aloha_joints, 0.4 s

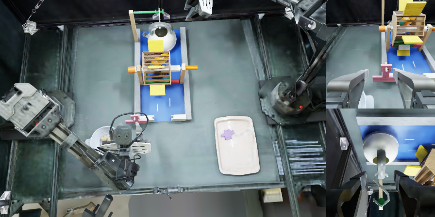R joints -52 10 2 31 58 -62, 313 -94 189, 0 57 -82, -100 2 1, 42. L joints -41 24 4 45 106 -136, -96 138 148, 90 -2 -44, -2 -100 -1, 45. Camera -316 27 970, 32 -1 -95, -6 -100 -1
[-0.720, 0.420, 0.078, 0.791, 1.856, -2.380, 0.69, -0.900, 0.177, 0.029, 0.549, 1.012, -1.079, 0.65]

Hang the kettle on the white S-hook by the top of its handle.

[-0.720, 0.420, 0.078, 0.791, 1.856, -2.380, 0.71, -0.897, 0.170, 0.028, 0.549, 1.013, -1.079, 0.66]
